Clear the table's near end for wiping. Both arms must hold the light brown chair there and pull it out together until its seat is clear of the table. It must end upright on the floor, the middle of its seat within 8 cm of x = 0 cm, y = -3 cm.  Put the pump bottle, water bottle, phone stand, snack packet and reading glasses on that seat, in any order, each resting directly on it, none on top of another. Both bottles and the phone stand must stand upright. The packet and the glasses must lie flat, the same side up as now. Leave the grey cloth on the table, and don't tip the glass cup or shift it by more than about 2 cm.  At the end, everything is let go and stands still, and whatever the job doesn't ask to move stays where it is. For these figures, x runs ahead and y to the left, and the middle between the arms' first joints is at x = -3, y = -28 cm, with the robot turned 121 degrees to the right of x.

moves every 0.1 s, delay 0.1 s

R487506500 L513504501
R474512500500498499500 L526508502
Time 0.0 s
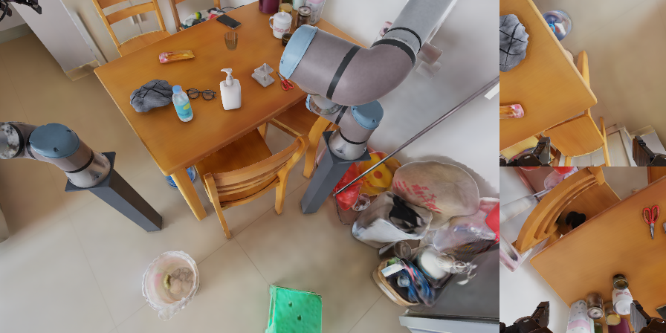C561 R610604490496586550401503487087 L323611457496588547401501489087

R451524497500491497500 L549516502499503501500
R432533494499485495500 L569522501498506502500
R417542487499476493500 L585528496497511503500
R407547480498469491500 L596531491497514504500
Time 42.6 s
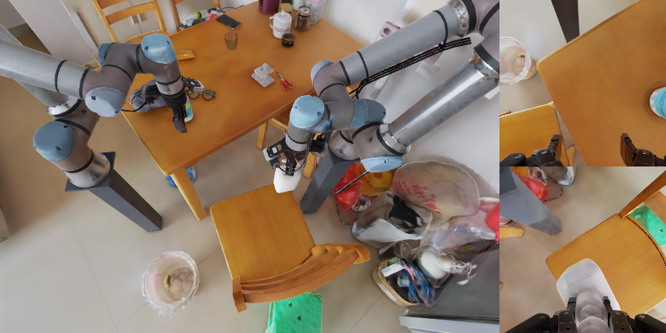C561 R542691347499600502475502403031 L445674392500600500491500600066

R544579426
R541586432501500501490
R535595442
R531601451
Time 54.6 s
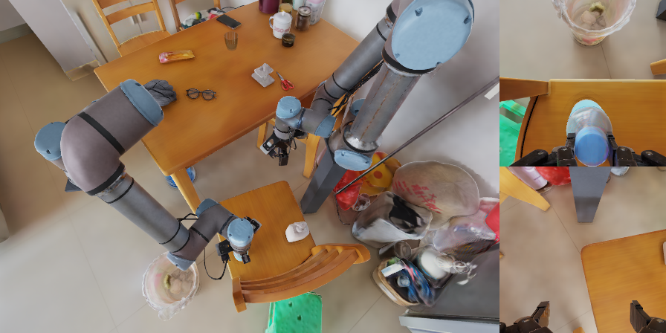C561 R537724387500600500512500401087 L496755297499600503465497594035

L500503500500500500528
L500501500501500500520
L499500501501500500505
L500500501
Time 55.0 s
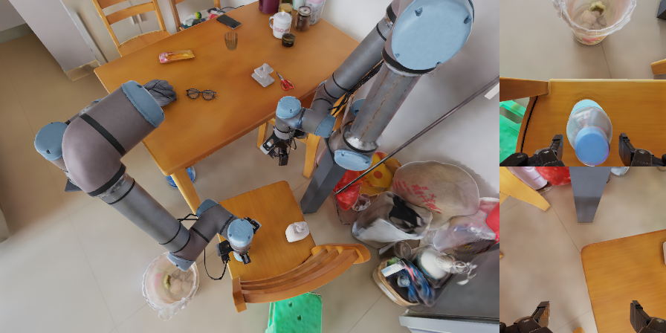C561 R537724387500600500512500401087 L496756297499600503465497594063

L499500501
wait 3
R498492512 L500486499
R496485523 L501472499
R493471545500496500500 L497452505499501500524
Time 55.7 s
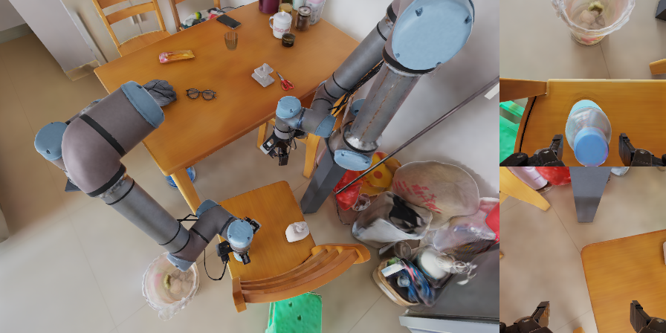C561 R537722390500600500512500401087 L496754297499600504465496593063

R491459562500493500500 L494436511499501500524
R489449578500489500500 L483431531498501500524
R488442587500486500500 L474429550498502500524
R488439593500484500500 L464438568498502499508
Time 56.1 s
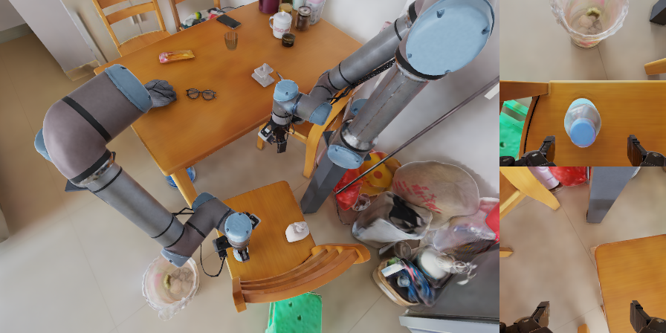C561 R534713404500600500518500402087 L494740301499600503466496594087

R488437596500482500500 L456447581498503499500
R488437598500480500500 L451460590498503499500
R488437600500479500500 L449470595497503499500
R488440602500478500500 L449478594498502499500
